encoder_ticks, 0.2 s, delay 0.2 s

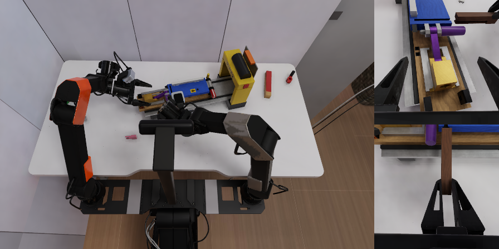R joints 63 106 -77 27 -33 39, 266 -21 118, 66 16 -73, 24 -97 0, 13. L joints -11 119 -76 16 -68 53, 369 104 107, 0 -94 -34, -99 -5 13, 96. Camera -178 -37 896, 46 -2 -89, -1 -100 2
2760,3257,1174,2357,1678,2488,13,1924,3399,1181,2235,1273,2647,96

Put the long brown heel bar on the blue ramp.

2753,3267,1161,2357,1681,2482,0,1924,3399,1181,2235,1273,2647,97
